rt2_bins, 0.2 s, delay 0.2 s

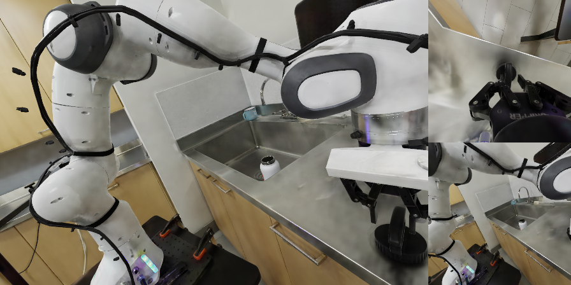R 276 -574 313, 0 2 -100, 12 99 2, 45. Camera -73 -581 641, 66 69 -29, 61 -72 -34

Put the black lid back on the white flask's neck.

0 128 128 128 128 128 128 123
